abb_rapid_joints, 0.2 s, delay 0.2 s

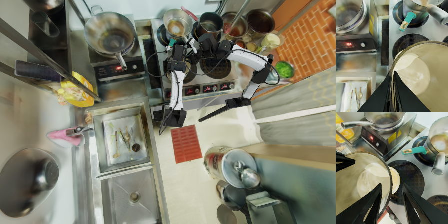R joints 55 112 109 -44 4 8, 312 129 579, 44 52 -73, 73 -68 -4, 45. L joints -15 61 63 -56 -10 -11, 275 259 567, 59 3 -80, 1 -100 -3, 6. Camera -185 423 1288, 21 -13 -97, -19 -98 9
T_ROB_R: MoveAbsJ [55.0,111.9,109.0,-44.4,3.8,7.6], vmax, fine, tool0;
T_ROB_R: g_MoveTo 44.6;
T_ROB_L: MoveAbsJ [-14.9,61.5,62.9,-56.1,-10.2,-11.4], vmax, fine, tool0;
T_ROB_L: g_MoveTo 6.5;

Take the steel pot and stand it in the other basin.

T_ROB_R: MoveAbsJ [55.1,111.8,108.7,-44.7,3.2,2.9], vmax, fine, tool0;
T_ROB_R: g_MoveTo 44.7;
T_ROB_L: MoveAbsJ [-17.0,60.9,63.6,-55.5,-4.6,-6.4], vmax, fine, tool0;
T_ROB_L: g_MoveTo 0.0;
